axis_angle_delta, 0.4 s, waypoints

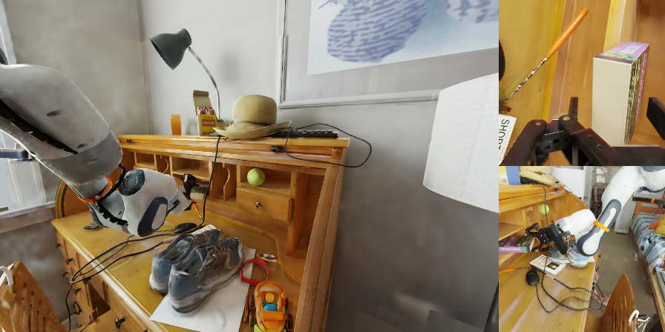R 734 19 171, 81 41 -42, 38 19 91, 70. Camera 311 -596 437, 78 59 -19, 61 -80 1

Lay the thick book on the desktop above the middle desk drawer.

position: -0.1 0.2 0.0; rotation: 0.00 0.54 0.84 0.1; gripper: 7.0
